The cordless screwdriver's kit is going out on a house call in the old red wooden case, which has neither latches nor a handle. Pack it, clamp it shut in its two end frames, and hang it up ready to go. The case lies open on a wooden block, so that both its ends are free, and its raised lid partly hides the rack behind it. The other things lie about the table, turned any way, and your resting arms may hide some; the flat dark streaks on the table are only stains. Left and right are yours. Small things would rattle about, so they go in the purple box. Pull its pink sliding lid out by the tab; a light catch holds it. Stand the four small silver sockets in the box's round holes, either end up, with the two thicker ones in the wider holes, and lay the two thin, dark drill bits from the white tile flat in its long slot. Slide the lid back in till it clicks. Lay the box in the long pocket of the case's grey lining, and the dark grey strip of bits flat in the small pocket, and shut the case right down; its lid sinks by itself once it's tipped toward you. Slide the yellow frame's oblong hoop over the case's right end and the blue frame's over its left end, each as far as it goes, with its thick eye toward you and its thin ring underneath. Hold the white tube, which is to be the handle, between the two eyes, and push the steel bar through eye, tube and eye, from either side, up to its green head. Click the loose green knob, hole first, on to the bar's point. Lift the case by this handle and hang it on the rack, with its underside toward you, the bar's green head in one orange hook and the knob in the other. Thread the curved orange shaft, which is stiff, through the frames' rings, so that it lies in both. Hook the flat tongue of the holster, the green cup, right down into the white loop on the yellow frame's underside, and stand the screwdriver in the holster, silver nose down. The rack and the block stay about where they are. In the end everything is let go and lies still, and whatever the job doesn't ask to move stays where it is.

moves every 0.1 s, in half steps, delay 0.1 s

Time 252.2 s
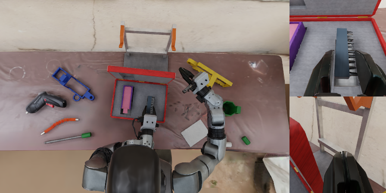C580 R535659306436512576576496565000e568663226 L508690270509537593599503489027e461687219

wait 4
L500504500502500498490
L500510500504500498490
L498514500506500498490
L498514498
L498514498
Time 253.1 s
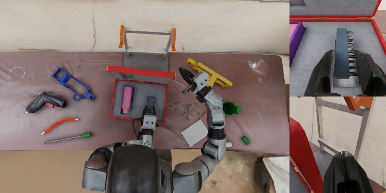C580 R535659306436512576576496565000e568663226 L508691271509534594599502489027e460687219

L500514498
L498514498e499502482
L498516498e501504478
L496516500
L496512502
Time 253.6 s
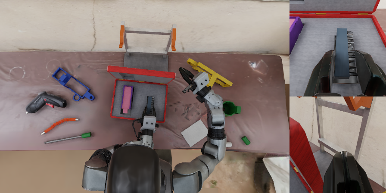C580 R535659306436512576576496565000e568663226 L508694270510533594599502489027e460688216

L498506500
L498506500
L496504498
L496504498
L496504498
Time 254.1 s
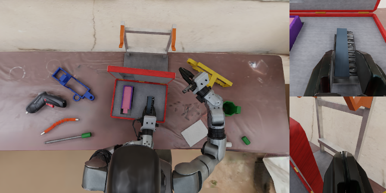C580 R535659306436512576576496565000e568663226 L508695271510533594599502489027e459688216

hold
hold
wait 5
L500500500500500500514
L500500500500500500514
L500500500500500500512
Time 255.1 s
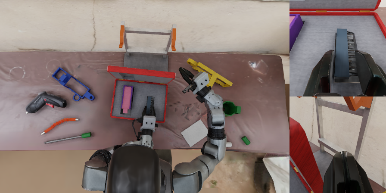C580 R535659306436512576576496565000e568663226 L508695270509533594599502489033e459688216

hold
hold
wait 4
L488484505498498500500
L475468511494496500500
L455460521492494498500
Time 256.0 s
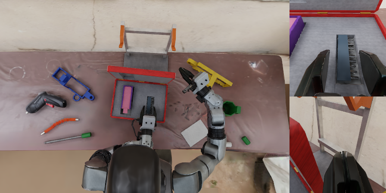C580 R535659306436512576576496565000e568663226 L507693271509534594599502490039e459688216

L442462529490490497500e502500496
L445470527492490496500e507502490
L442476531494488494500
L436484536496488496500
L432486536494488494500
